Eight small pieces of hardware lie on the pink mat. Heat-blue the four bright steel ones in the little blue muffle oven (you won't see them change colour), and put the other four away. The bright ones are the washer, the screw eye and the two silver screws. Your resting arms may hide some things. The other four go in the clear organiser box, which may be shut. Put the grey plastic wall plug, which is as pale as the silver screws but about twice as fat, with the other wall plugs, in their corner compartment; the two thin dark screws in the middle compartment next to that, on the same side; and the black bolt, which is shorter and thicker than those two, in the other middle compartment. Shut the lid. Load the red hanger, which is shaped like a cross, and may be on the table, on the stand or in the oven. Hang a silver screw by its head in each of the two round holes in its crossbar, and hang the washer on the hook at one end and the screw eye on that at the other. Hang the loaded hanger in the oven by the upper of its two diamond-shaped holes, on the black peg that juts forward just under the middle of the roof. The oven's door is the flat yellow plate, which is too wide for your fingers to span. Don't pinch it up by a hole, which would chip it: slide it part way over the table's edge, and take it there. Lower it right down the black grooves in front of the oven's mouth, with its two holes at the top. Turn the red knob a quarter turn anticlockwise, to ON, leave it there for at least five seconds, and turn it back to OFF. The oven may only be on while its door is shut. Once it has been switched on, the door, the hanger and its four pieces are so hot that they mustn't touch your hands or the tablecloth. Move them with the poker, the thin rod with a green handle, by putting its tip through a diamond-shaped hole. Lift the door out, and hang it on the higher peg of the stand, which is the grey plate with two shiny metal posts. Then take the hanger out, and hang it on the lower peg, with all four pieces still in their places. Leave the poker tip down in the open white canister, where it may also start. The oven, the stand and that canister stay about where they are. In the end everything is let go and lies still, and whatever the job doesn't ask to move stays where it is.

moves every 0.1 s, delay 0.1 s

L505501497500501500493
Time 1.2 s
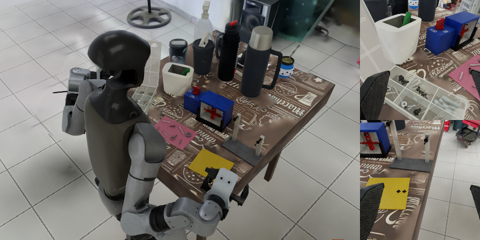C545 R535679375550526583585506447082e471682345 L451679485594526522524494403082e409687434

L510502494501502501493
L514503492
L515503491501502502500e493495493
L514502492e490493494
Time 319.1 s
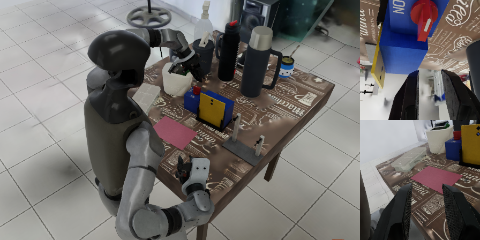C545 R501680394480505598595526518027e475656329 L521682487557579477538500592021e458632474

L509493505493480486500
L509492504493481487500
L509492503492481487500
L508492504492481487500
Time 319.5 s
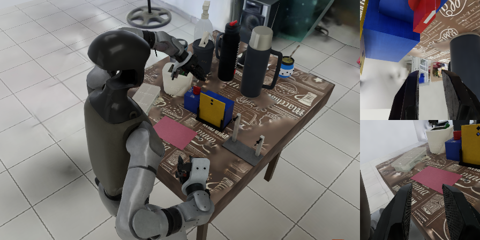C545 R501680394480505598595526518027e475656329 L523682488571569486516504599021e453632476

L506491504491481487500
L506491503491481487500
L506490504491481487500
L505490504490481488500
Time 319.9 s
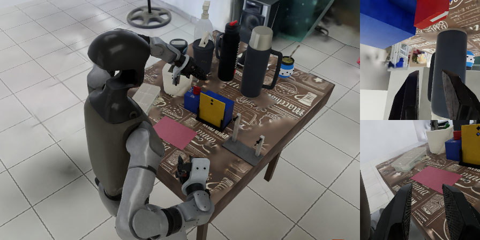C545 R501680394480505598595526518027e475656329 L524683490581559497494513599021e448634478

L504489506489481488500
L503489506489481489500
L503489506489481489500
L502489506488481490500
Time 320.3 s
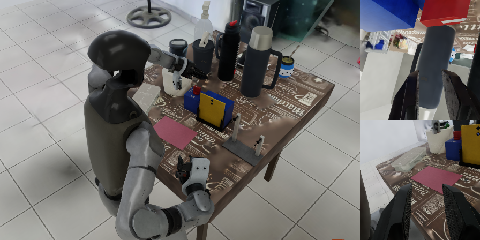C545 R501680394480505598595526518027e475656329 L525683491586551509474526593021e445637479

L501489507488481490500
L500488508487481491505
L500488508487481491505
L499489508486482492500
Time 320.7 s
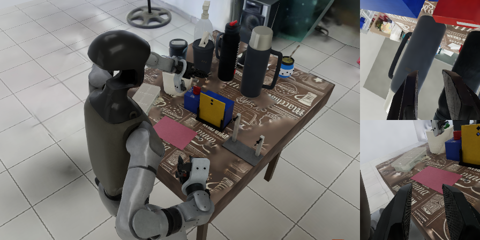C545 R501680394480505598595526518027e475656329 L525682493586546521458542580024e444639479

L498489508486482492500
L498489508485482493500
L497489508485482493500
L497489507484482494500
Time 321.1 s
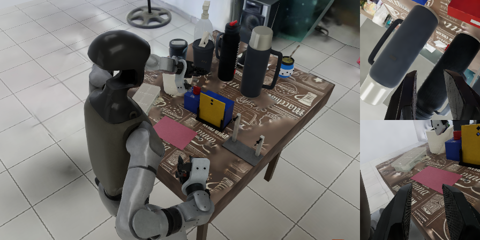C545 R501680394480505598595526518027e475656329 L524681495584545532446557562026e443641479

L497489506484483494500
L497489506483484495500e497505501
L497490505483484495500e497505501
L497488505483485495500
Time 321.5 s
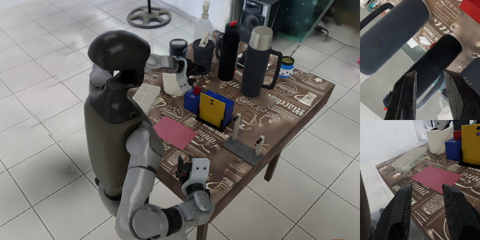C545 R501680394480505598595526518027e475656329 L522681497578549539438569537026e443642479

L497485506483485495500
L496489505482486496500
L495489505482486496500
L495489505482486496500
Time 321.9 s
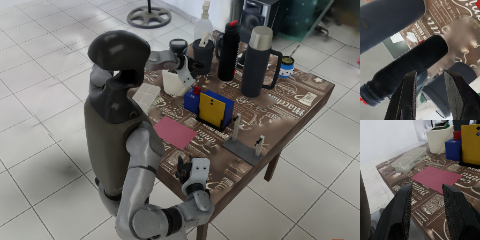C545 R501680394480505598595526518027e475656329 L521679498572556542436576510026e443642480

L494489506482486497500
L494489507481486497500
L495489506481487497500
L495488505481488496500
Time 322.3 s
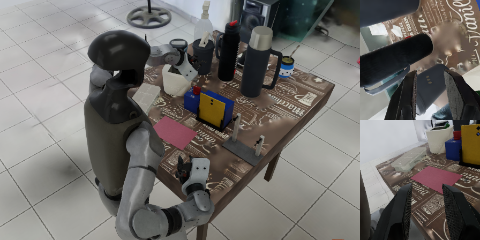C545 R501680394480505598595526518027e475656329 L518679500565565540437575481026e443642479

L495488505481488496500
L494489505481489496500
L493489507481488497500
L493489506480489496500
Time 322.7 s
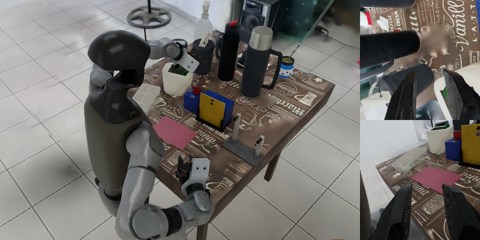C545 R501680394480505598595526518027e475656329 L516678501560573534442568456026e443641479

L492490506480489496500
L492491505480490495500
L490494506480490495500
L489495507480490495500
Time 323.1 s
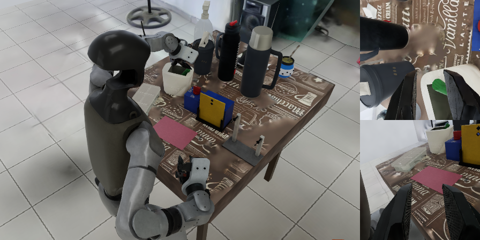C545 R501680394480505598595526518027e475656329 L512678503557579524451556433026e443641479

L490495507480490494500
L490495507481491493500
L490496507482491492500
L493494505487494493500
